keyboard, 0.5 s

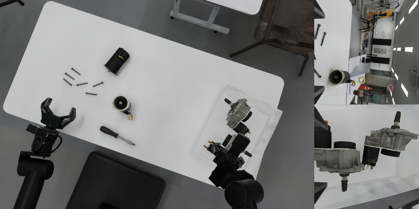R 290 1042 -89, 37 90 22, 81 -19 -55, 88. L -396 1050 128, 37 4 93, 93 -8 -37, 107. Camera 1156, 0 99 10, 100 0 0

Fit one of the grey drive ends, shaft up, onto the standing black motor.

R> d9 f24 w5 i1 e2
